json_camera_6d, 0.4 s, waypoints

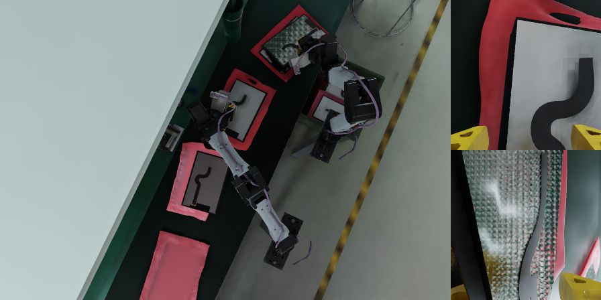R 304 -421 1482, -43 -58 69, -38 -58 -72, 34. L 2 -181 1461, 41 -58 71, 90 36 -24, 49. Camera 1486, 0 -10 -99
{"right": {"position": [0.304, -0.421, 1.482], "rotation": [-0.819, 0.572, -0.036, -0.375, -0.583, -0.721], "gripper": 0.034}, "left": {"position": [0.002, -0.181, 1.461], "rotation": [0.119, -0.734, -0.669, 0.902, 0.361, -0.236], "gripper": 0.049}}

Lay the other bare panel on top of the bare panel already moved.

{"right": {"position": [0.317, -0.383, 1.504], "rotation": [-0.808, 0.585, -0.063, -0.446, -0.678, -0.584], "gripper": 0.034}, "left": {"position": [0.001, -0.180, 1.459], "rotation": [0.114, -0.732, -0.672, 0.902, 0.360, -0.238], "gripper": 0.050}}
